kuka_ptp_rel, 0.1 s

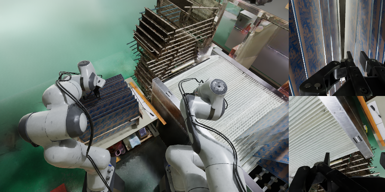R joints -5 -62 -8 -162 -4 126 -9, 342 -332 566, 45 0 -90, 1 100 1, 87. L joints -7 -9 12 -139 1 129 67, 464 312 399, -1 -1 -100, 90 43 -1, 20. Camera -195 -34 1362, 57 0 -82, 0 -100 0

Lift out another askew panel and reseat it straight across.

R: GRIP(87.6)
L: PTP_REL {A1 0.01, A2 0.71, A3 0.05, A4 -0.23, A5 -0.17, A6 0.89, A7 0.19}
L: GRIP(19.7)
